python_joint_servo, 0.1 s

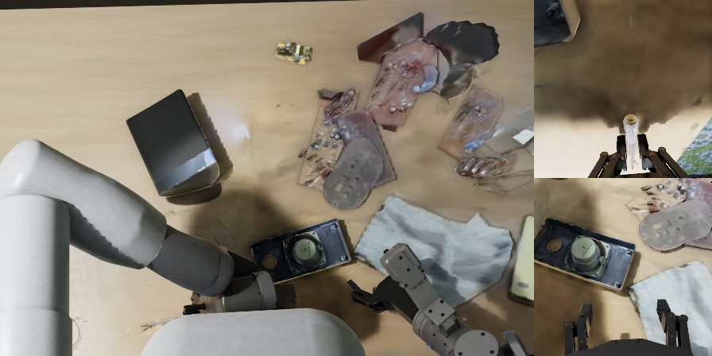R joints -56 29 0 -125 3 19 19, 216 -172 81, 57 43 -70, 61 -80 0, 72. L joints -75 6 135 -105 -128 55 52, 157 122 17, -6 33 -94, -99 -16 1, 13. Camera 112 3 1172, 24 -1 -97, -3 -100 0
right.servo_j([-0.975, 0.507, -0.005, -2.177, 0.046, 0.333, 0.328])
right.gripper.move(0.072)
left.servo_j([-1.312, 0.113, 2.349, -1.828, -2.226, 0.955, 0.899])
left.gripper.move(0.013)

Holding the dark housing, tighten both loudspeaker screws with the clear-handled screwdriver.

left.servo_j([-1.322, 0.112, 2.345, -1.837, -2.241, 0.955, 0.907])
left.gripper.move(0.023)
